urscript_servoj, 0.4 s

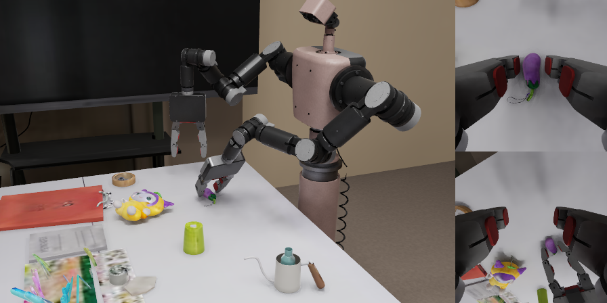R joints -35 93 -127 82 34 -128 -20, 432 -341 122, -1 -4 -100, -91 41 -1, 106. L joints -125 -116 151 -56 -35 55 23, 410 -160 28, 7 -67 -74, -99 -11 0, 60. Camera 995 1675 895, -32 -88 -34, -94 34 0
servoj([-0.6180, 1.6228, -2.2201, 1.4359, 0.5898, -2.2321, -0.3542]) # right
rq_move(1) # right
servoj([-2.1764, -2.0189, 2.6375, -0.9775, -0.6170, 0.9605, 0.3940]) # left
rq_move(110) # left

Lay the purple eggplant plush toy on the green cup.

servoj([-2.1713, -2.0200, 2.6375, -0.9587, -0.6170, 0.9458, 0.4056]) # left
rq_move(176) # left
